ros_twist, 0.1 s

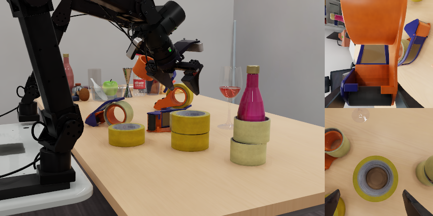R 343 -200 162, 57 20 -80, 30 -95 -3, 87. L 419 92 204, 10 -85 -51, -29 47 -84, 60. Camera -103 -1048 288, 41 89 -18, 91 -42 0

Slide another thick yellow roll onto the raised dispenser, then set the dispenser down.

right_twist: {linear: {x: -0.014, y: 0.058, z: -0.012}, angular: {x: -0.09, y: 0.16, z: -0.14}}
right_gripper: {position: 0.088}
left_twist: {linear: {x: 0.000, y: 0.000, z: 0.000}, angular: {x: 0.02, y: 0.01, z: -0.04}}
left_gripper: {position: 0.019}
